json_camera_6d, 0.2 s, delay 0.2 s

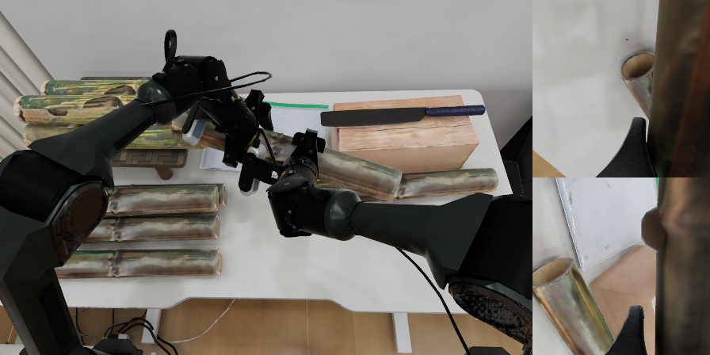R 70 -33 707, 16 -32 93, 22 -91 -35, 70. L -13 -63 723, 39 35 85, 34 -91 22, 67. Camera 855, -6 -48 -88
{"right": {"position": [0.070, -0.033, 0.707], "rotation": [-0.962, -0.261, 0.081, 0.218, -0.912, -0.348], "gripper": 0.070}, "left": {"position": [-0.013, -0.063, 0.723], "rotation": [-0.854, -0.206, 0.477, 0.342, -0.914, 0.217], "gripper": 0.067}}

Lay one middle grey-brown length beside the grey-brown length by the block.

{"right": {"position": [0.070, -0.033, 0.707], "rotation": [-0.964, -0.256, 0.074, 0.217, -0.915, -0.339], "gripper": 0.045}, "left": {"position": [-0.025, -0.074, 0.699], "rotation": [-0.854, -0.205, 0.478, 0.340, -0.916, 0.213], "gripper": 0.092}}
